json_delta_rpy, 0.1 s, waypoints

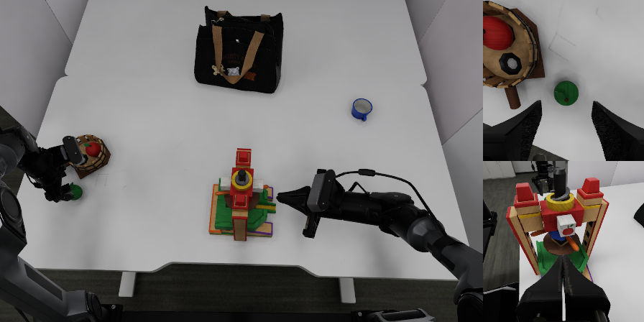R 244 -93 179, 25 87 -42, 96 -28 -1, 0. L 302 446 67, 0 0 -100, -85 -52 0, 64. Camera -3 -9 848, 44 1 -90, 3 -100 0

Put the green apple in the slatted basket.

{"right": {"position": {"x": 7.9, "y": 23.2, "z": -11.0}, "rotation": {"roll": -0.1, "pitch": -0.5, "yaw": -0.1}}, "left": {"position": {"x": 1.2, "y": -0.7, "z": -30.9}, "rotation": {"roll": 0.3, "pitch": 0.7, "yaw": -0.3}, "grip": 0.64}}
